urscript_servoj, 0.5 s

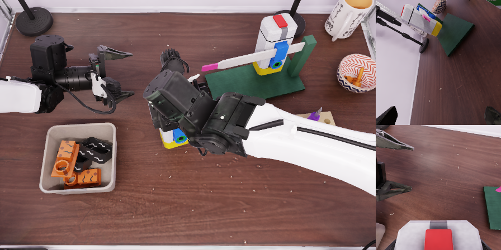R joints 61 117 97 -29 27 32, 327 30 172, 68 28 -67, 34 -94 -4, 74. L joints -14 121 62 30 55 79, 435 147 101, 29 -92 -27, -61 4 -79, 93. Camera 3 0 723, 43 0 -90, 0 -100 0
servoj([1.0589, 2.0371, 1.6852, -0.5031, 0.4753, 0.5535]) # right
rq_move(54) # right
servoj([-0.2501, 2.1079, 1.0903, 0.5280, 0.9567, 1.3740]) # left
rq_move(3) # left

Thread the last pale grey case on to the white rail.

servoj([0.9625, 2.2230, 1.8939, -0.3061, 0.5655, 0.3510]) # right
rq_move(166) # right
servoj([-0.2377, 2.1076, 1.0977, 0.4980, 0.9970, 1.4070]) # left
rq_move(2) # left
